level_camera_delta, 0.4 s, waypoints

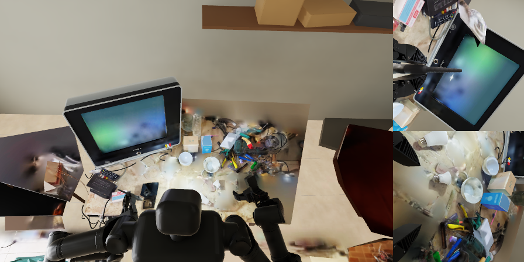R 278 1192 430, -35 74 57, 84 -1 54, 94. L -343 1157 365, -17 10 98, 83 -52 19, 18. Camera 1346, 2 82 57, 100 -2 0

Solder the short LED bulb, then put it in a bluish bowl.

R422564528488485492500 L504519500511510526482
